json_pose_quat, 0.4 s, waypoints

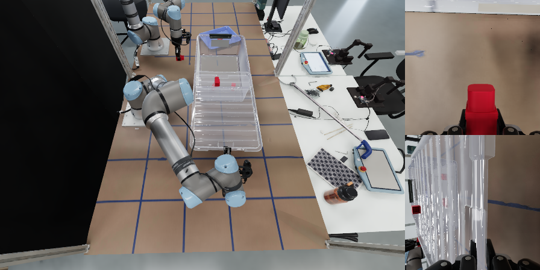R 535 -747 179, 3 87 -49, -2 -49 -87, 13. L 248 10 160, -1 0 -100, 0 -100 0, 32. Camera 411 -1118 995, 0 49 -87, 100 -1 0
{"right": {"position": [0.535, -0.747, 0.179], "rotation": [0.503, -0.864, 0.015, -0.009], "gripper": 0.013}, "left": {"position": [0.248, 0.010, 0.160], "rotation": [0.002, 1.000, 0.002, -0.003], "gripper": 0.032}}

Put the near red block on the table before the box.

{"right": {"rotation": [0.503, -0.864, 0.016, -0.009], "gripper": 0.000}, "left": {"position": [0.229, 0.006, 0.038], "rotation": [0.002, 1.000, 0.006, -0.004], "gripper": 0.000}}
